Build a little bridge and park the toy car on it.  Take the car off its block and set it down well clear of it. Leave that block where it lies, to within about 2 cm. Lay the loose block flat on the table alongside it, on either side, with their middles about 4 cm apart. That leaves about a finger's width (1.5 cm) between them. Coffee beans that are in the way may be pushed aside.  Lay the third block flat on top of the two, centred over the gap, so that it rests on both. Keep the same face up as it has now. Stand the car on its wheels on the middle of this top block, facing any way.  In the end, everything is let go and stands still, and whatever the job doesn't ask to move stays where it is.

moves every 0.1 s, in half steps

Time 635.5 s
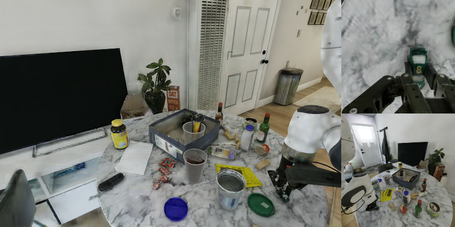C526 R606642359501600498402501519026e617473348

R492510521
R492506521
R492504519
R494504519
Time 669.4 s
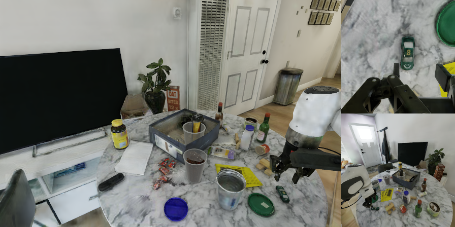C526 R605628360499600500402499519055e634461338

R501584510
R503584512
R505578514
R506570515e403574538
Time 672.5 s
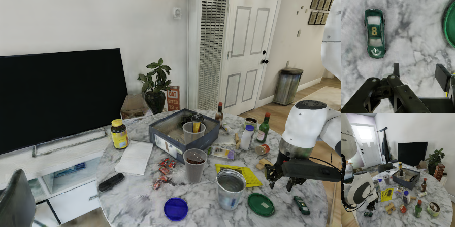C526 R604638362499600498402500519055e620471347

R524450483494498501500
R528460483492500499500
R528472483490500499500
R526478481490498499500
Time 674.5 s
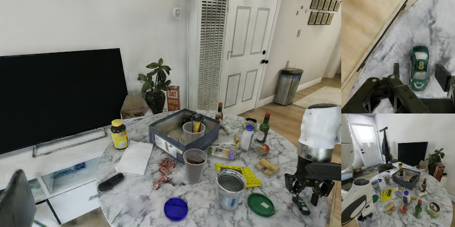C526 R617641347497597474401501517055e646474365

R490512499
R492508499
R492508499
R492506499
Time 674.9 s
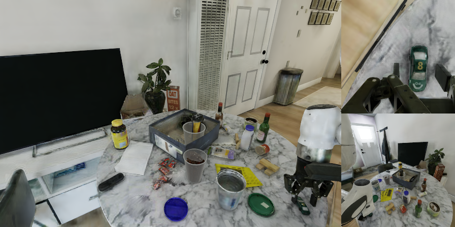C526 R617642347496596474401501517055e645475365

R494506499
R496504498
hold
hold
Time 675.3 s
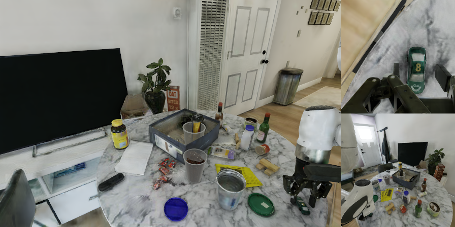C526 R616642347496596473401501517055e645476367

hold
hold
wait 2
R502498502502500500460
R502498502502500500460
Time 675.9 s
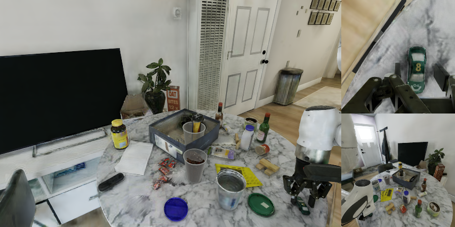C526 R616643347496596473401500517047e644476367

R502498500500500500460
R500498498500500500460
R500496500500500500467
R500496500500500500474
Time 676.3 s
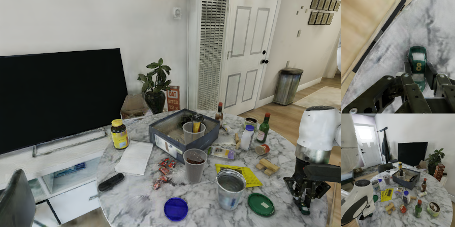C526 R616643347496596474401500517026e644476366

R500496500500500500474
R500496500500500500474
R500496500
hold
hold
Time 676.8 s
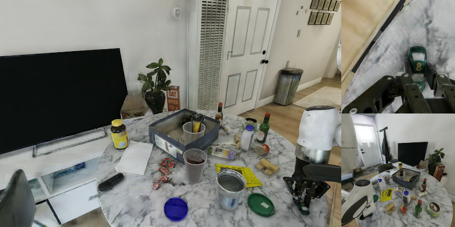C526 R616642347495596474402500517026e645476367

R504498500
R504488504
R503478508
R504466516
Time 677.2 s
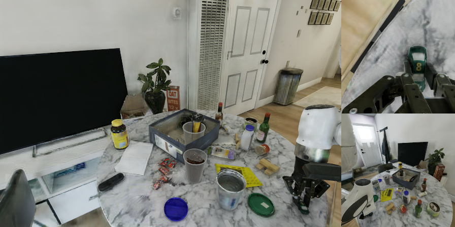C526 R615641348495596473402500517026e648474366

R506458523502496500490
R507452527502490500490
R509452527502486500490
R505452530500482500490
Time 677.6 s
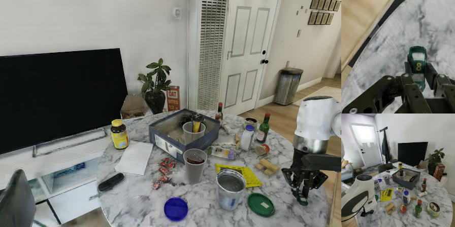C526 R615635352496596474401500514026e658469360

R503454532500478500490
R499452548500470500490
R495452565500462502490
R487460602500444502490
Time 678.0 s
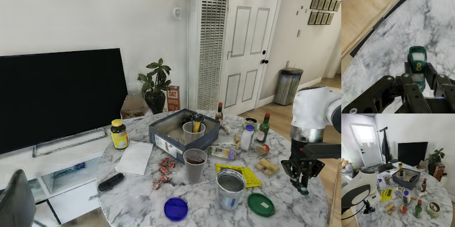C526 R616628358502596473400502498026e665465353

R478466635500430504490
R466482652499426506490
R454494656497428508490
R450506634493442509490
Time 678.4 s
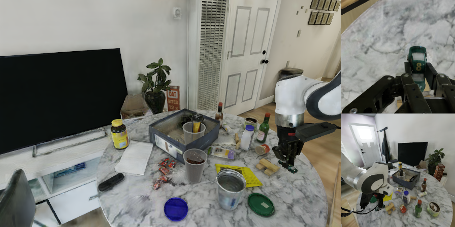C526 R617624379513597479407505464026e666466354

R453518612491456509490
R458524581489472509490
R464526558491484509490
R469524533491490509490
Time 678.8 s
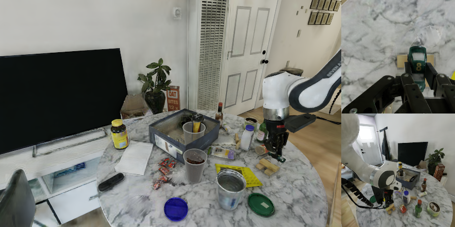C526 R614624391515597479412504452026e668471361

R474520517493494507490
R477516508493494507490
R479514506494494505490
R479514506494494505490
